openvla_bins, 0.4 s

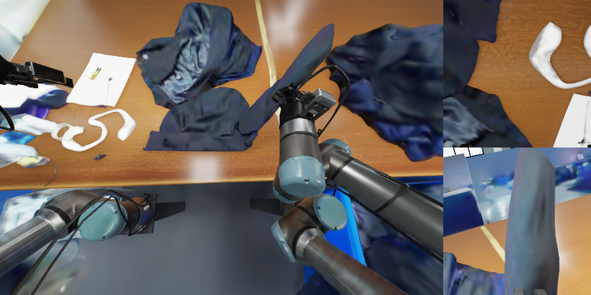R 218 -180 440, 23 -79 57, 92 37 13, 9. L -456 -174 392, -3 -15 99, -100 3 -3, 88. Camera 744, 3 -34 -94

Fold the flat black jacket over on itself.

109 127 124 131 138 113 1 128 128 128 128 128 128 255
